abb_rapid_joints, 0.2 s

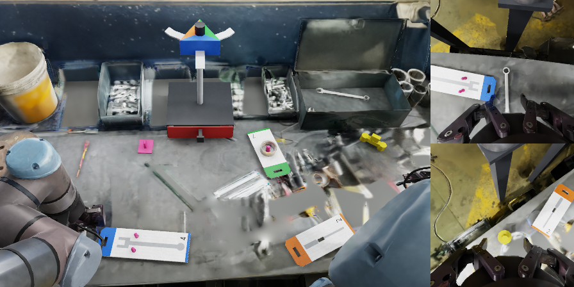R joints 40 -98 140 -131 -90 -17, 311 -478 61, 0 1 -100, 54 84 0, 87. L joints 63 -96 143 -137 -90 -34, 346 282 34, 0 0 -100, -13 99 0, 65. Camera 5 3 847, 59 -4 -81, -3 -100 3
T_ROB_R: MoveAbsJ [39.6,-98.5,140.1,-130.8,-90.1,-17.0], vmax, fine, tool0;
T_ROB_R: g_MoveTo 87.2;
T_ROB_L: MoveAbsJ [63.2,-95.6,143.3,-137.1,-90.1,-33.5], vmax, fine, tool0;
T_ROB_L: g_MoveTo 65.3;

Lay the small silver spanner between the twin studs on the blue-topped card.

T_ROB_R: g_MoveTo 87.6;
T_ROB_L: MoveAbsJ [63.1,-93.3,144.2,-140.3,-90.1,-33.7], vmax, fine, tool0;
T_ROB_L: g_MoveTo 33.4;
